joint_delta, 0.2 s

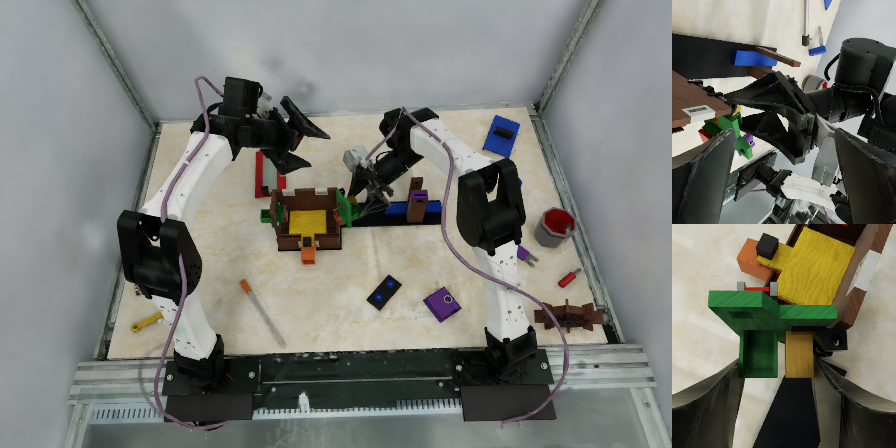R joints 23 128 111 -75 -60 -92, 353 -17 124, -35 81 -48, 92 39 0, 52. L joints -16 104 98 -40 33 -58, 417 70 250, 42 -67 -61, 28 -54 79, 75. Camera -194 7 963, 51 2 -86, -2 -100 -4

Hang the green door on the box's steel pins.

R500504500498499490460 L500500500500500500499
